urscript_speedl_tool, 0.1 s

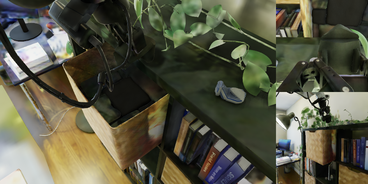R -18 317 414, 30 93 20, -62 3 79, 61. Camera 778, 0 76 65, 100 0 0

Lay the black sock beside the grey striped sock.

speedl(in_tool([-0.094, -0.082, 0.038, 0.00, -0.18, 0.07]), a=5)
rq_move(192)
